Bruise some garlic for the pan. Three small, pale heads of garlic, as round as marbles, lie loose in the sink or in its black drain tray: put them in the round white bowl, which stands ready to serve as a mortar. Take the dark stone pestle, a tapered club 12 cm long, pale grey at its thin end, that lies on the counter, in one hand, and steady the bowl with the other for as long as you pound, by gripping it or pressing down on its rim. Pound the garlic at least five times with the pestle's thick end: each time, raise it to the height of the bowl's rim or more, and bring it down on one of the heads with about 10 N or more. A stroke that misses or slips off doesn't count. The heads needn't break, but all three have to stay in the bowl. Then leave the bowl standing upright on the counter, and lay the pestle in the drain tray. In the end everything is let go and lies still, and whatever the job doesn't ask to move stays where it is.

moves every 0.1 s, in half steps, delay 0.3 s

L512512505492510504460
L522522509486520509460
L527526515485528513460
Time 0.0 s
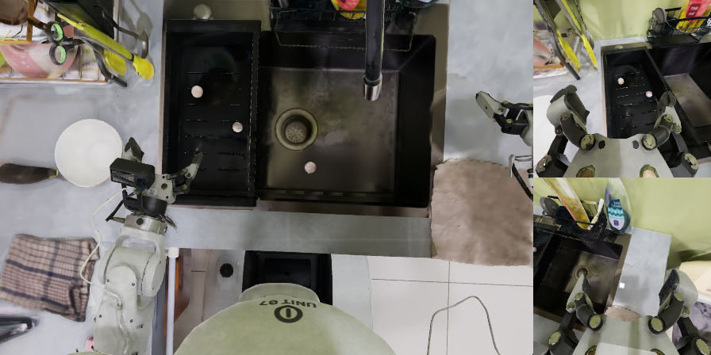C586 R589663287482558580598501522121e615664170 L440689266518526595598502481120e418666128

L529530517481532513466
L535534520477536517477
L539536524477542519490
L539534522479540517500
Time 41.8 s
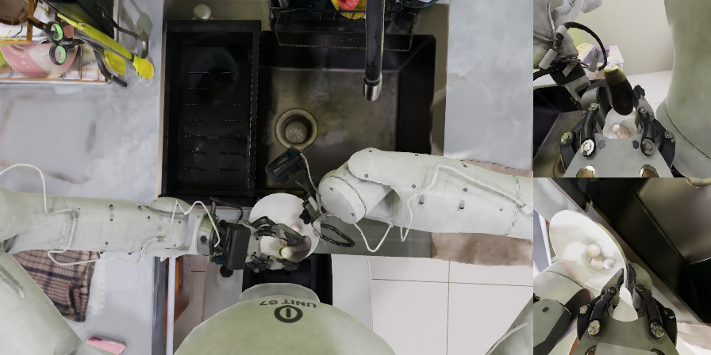C586 R509706230474594478571534561006e599628229 L504678213598493484484506401038e391621229

L492532496498500508490e494514492
L492528498498500508490e491512490
L492526498498500508490
L492526498498500508490
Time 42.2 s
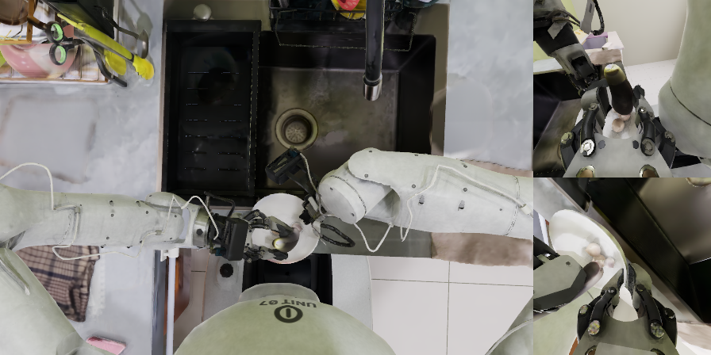C586 R509706230475594478571534561006e599628229 L500690215599503483483508402037e392623229

L490528499498498508490
L490528499498498508490
L492526498498500508490
L492526498498500508490
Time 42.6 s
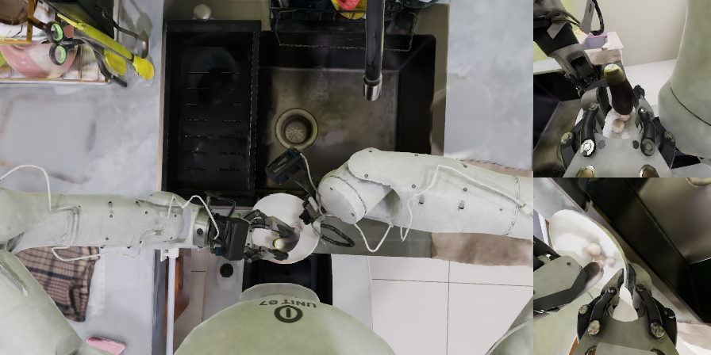C586 R509706230475594478571534561006e599628229 L500690215599503483483508402037e391624228

L492528498498500508490
L492528498500500508490
L490528499500498508490
L490526499498498508490
L492526498498498508490
L492528498498500508490
L490528499498500508490
L508464498496500494490
L524402495493498478490
L522414495497500480490
L508470498500500492490e489502491
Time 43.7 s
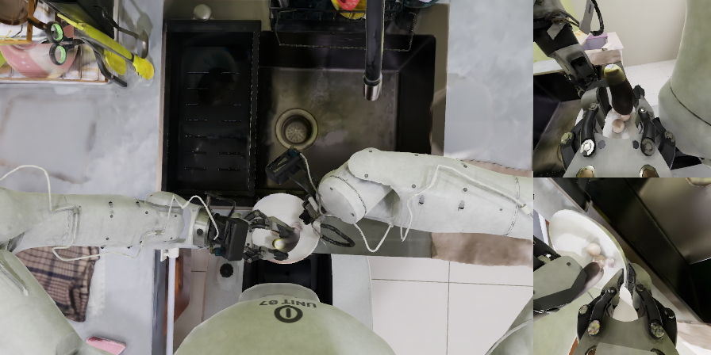C586 R509706230475594478571534561006e599628229 L500690215599503483483507402037e391624228

Le491508490
hold
hold
hold
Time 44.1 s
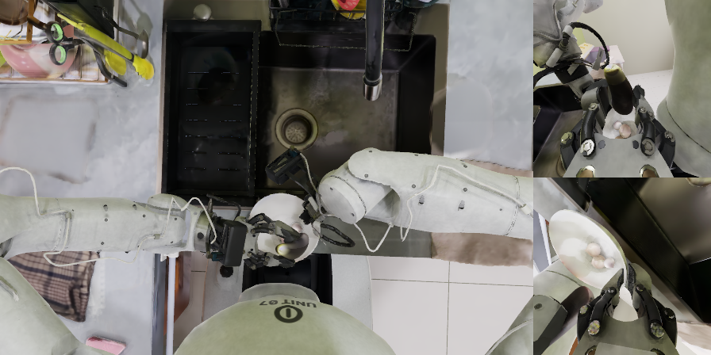C586 R509706230475594478571534561006e599628229 L503678214598493484484507402037e389622227

L484564503503500520490
L468626506506500538490
L474592503503500526490
L492528500500500506490e496512494
L508462498496500492490e481502483
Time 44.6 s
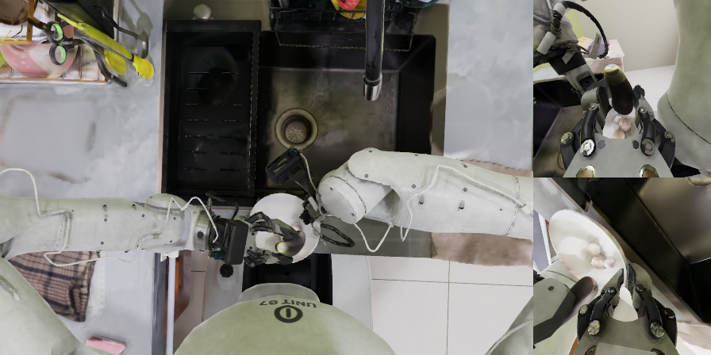C586 R509706230475594478571534561006e599628229 L501686215599502484484507402037e388623226

L524400495493500478490
L522412497497500478490
L508466500502500492490
L484562503503498516490
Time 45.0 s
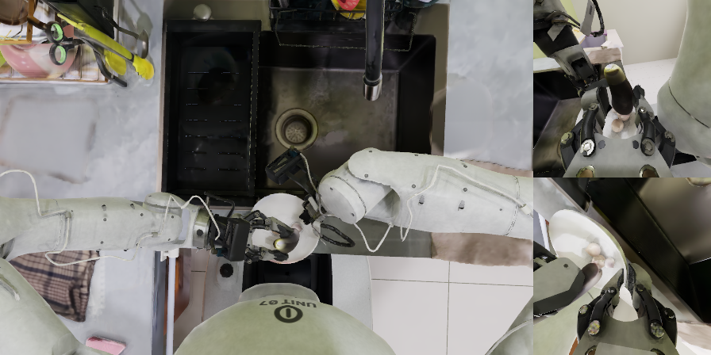C586 R509706230475594478571534561006e599628229 L501686215599502483483506402037e388624225

L468624506506500530490
L474594503501500522490e500526494
L492530500500500508490e491516488
L508462498498498492490
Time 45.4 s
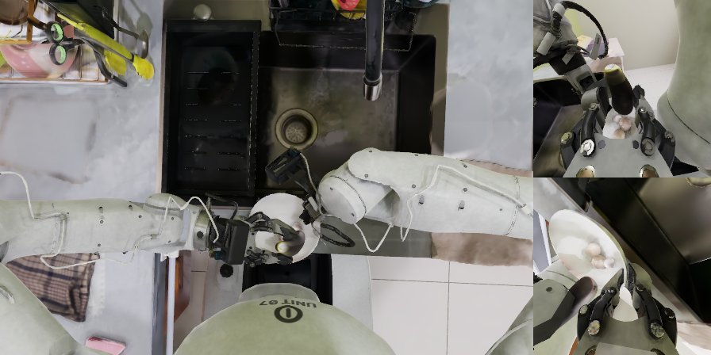C586 R509706230475594478571534561006e599628229 L501686215599503484483507402037e386623224

L524400495495498476490
L522414497497500478490
L508468500500500492490e491502490
Le493506490
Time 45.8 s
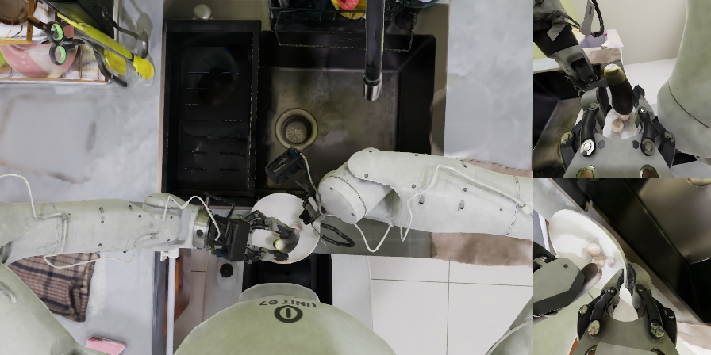C586 R509706230475594478571534561006e599628229 L501686215599502484484506402037e386625223

hold
hold
hold
L486560503503500516490
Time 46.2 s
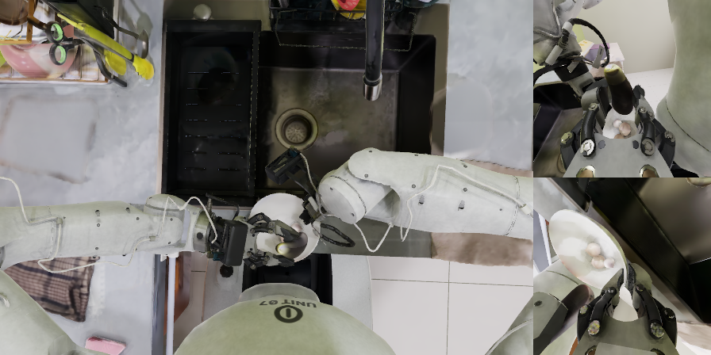C586 R509706230475594478571534561006e599628229 L502679214599496484484506401037e384625222

L468624506506500532490
L474594503503500524490
L492532500500500508490e498512494
L508464498498500492490e485502483
L524400495493498476490
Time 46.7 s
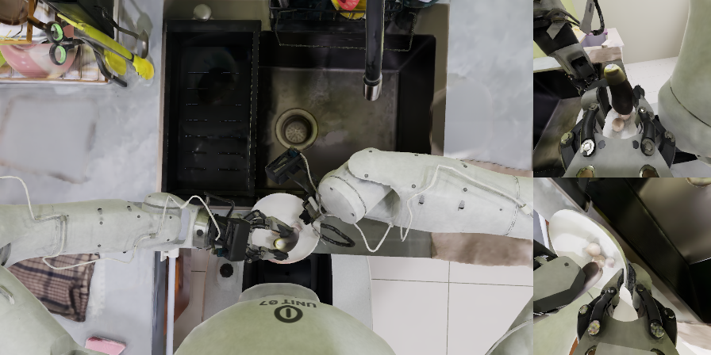C586 R509706230475594478571534561006e599628229 L500690215598506484483507402037e385626222

L522412497495500478490
L508468500500500492490
L482562505503500516490
L466626508506500532490
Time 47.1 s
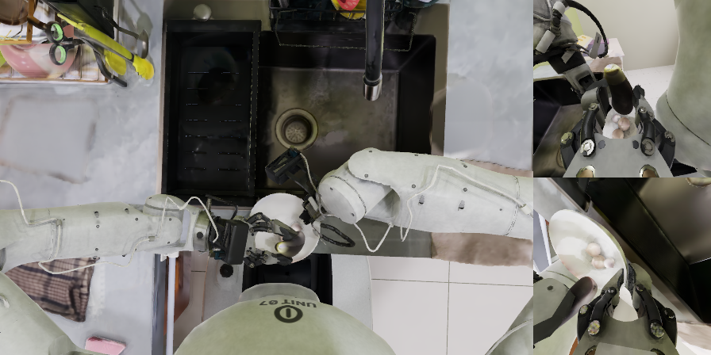C586 R509706230475594478571534561006e599628229 L502680214599497484484506401037e383626220

L474596503503500524490e500522492
L492530500500500508490e493516488
L508464500498498492490
L524400495495498476490
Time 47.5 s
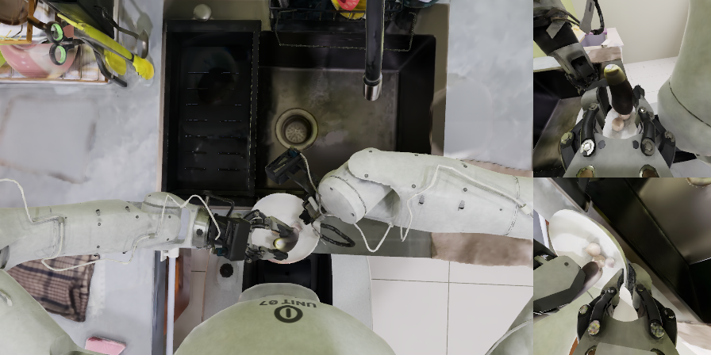C586 R509706230475594478571534561006e599628229 L500690215598506483483507402037e384627220

L522412495495500478490
L508468500500500492490
L484564505503500516490e495516490
L468626508506500532490
